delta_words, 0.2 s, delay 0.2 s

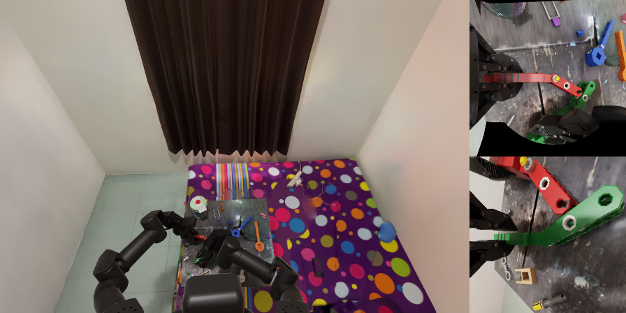R -151 1306 396, -48 86 -15, 30 0 -95, 16. L -186 1308 518, 50 86 -7, -14 0 -99, 16. Camera 1335, 2 76 65, 100 -2 0

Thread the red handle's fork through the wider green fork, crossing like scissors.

R right 0 close 16 L right 7 down 5 near 3 cw 2 close 16
